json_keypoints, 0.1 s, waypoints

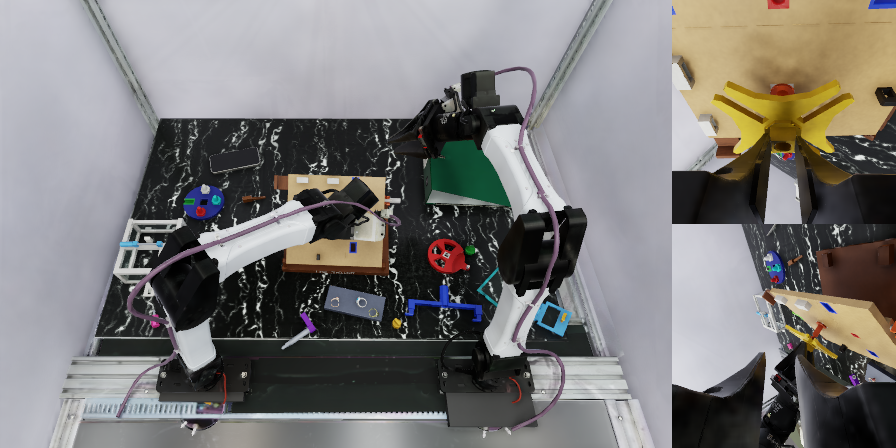R 436 -116 280, 41 72 -56, -25 -50 -83, 24. L 320 55 157, 57 -2 -82, -82 5 -57, 20. Camera -178 10 968, 51 1 -86, 0 -100 -1
{"right": {"points": [386.9, -202.8, 346.8, 441.5, -105.0, 298.4, 430.3, -127.1, 261.5]}, "left": {"points": [251.8, 57.2, 256.2, 303.2, 55.9, 146.0, 336.0, 54.0, 168.5]}}

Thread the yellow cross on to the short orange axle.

{"right": {"points": [387.2, -202.7, 347.9, 441.3, -104.9, 299.0, 429.8, -126.7, 262.5]}, "left": {"points": [247.0, 57.2, 261.2, 307.0, 54.1, 156.9, 323.4, 53.4, 168.3]}}
